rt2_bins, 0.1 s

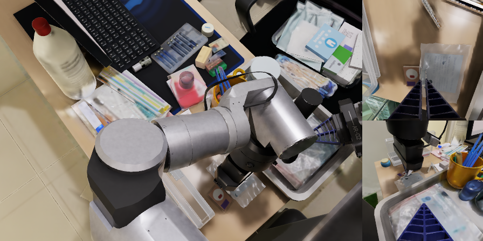R 153 -153 94, 50 77 -41, 84 -54 0, 0. L 197 28 27, 0 25 -97, 1 -97 -25, 8. Camera 162 203 776, 28 -24 -93, -66 -75 0

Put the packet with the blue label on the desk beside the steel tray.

0 128 128 128 128 128 128 255 128 128 126 128 128 128 250
